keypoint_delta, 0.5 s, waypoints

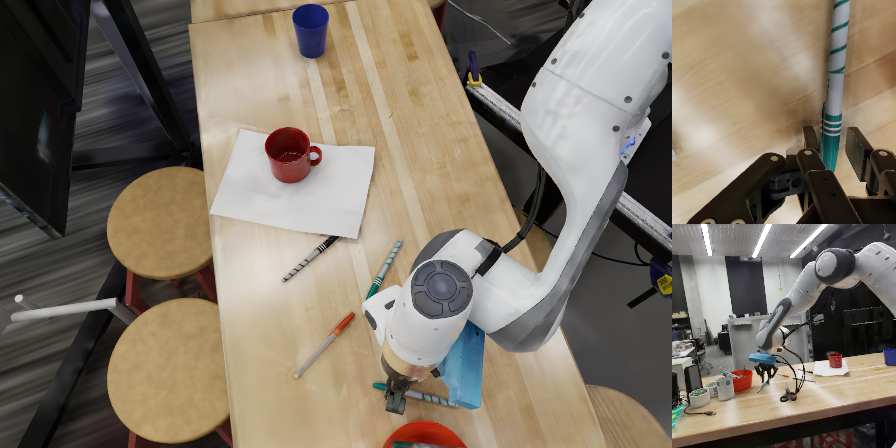R 94 881 147, -6 99 -15, -24 -16 -96, 28. Camera 896, 0 89 45, 100 0 0

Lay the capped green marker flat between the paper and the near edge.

R502501500504500492507500500
